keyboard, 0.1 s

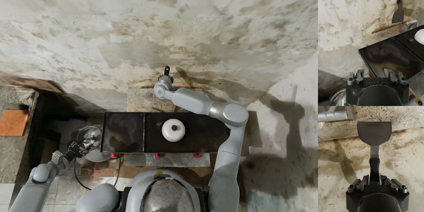R 64 1027 628, 8 70 71, -99 -3 14, 31. L -399 1098 215, 38 64 66, 86 0 -50, 58. Camera 1326, 2 93 38, 100 -2 0

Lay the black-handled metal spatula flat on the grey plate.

R> a12 r3 s11 i2 q3 j1 x31 L> x1
